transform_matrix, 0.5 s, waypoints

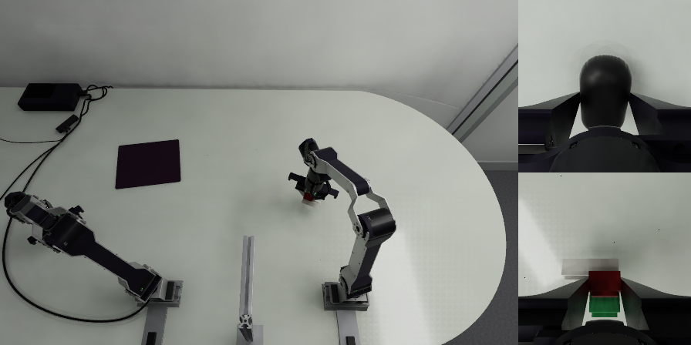R 312 -190 96, 2 1 -100, 40 92 2, 31. L 189 627 48, 13 12 -98, -69 72 -1, 60. Camera -163 -13 1029, 52 0 -85, 2 -100 1
right matrix: -0.917 0.398 0.023 0.312 0.398 0.917 0.010 -0.190 -0.018 0.018 -1.000 0.096; gripper: 0.031
left matrix: -0.709 -0.693 0.129 0.189 -0.683 0.721 0.115 0.627 -0.173 -0.006 -0.985 0.048; gripper: 0.060

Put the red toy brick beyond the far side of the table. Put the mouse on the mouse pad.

right matrix: -0.672 0.740 0.040 0.420 0.695 0.611 0.378 -0.136 0.256 0.282 -0.925 0.101; gripper: 0.014
left matrix: -0.818 -0.555 0.148 0.287 -0.548 0.832 0.091 0.556 -0.173 -0.007 -0.985 0.046; gripper: 0.042
